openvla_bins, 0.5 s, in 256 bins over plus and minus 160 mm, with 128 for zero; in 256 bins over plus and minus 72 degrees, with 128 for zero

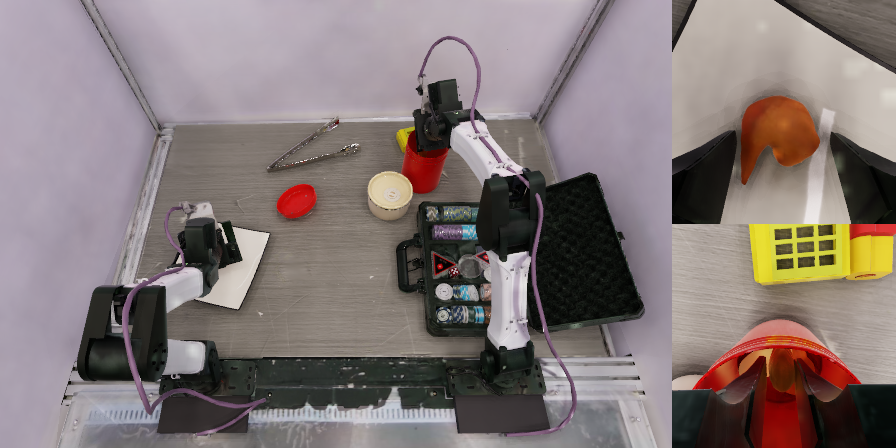R 229 -209 1101, -10 -18 98, 98 -17 7, 19. L -295 68 1056, -17 -28 94, 96 -25 10, 69. Camera 971, -3 -50 -87

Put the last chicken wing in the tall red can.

129 128 129 128 128 128 94 128 128 128 128 128 128 87
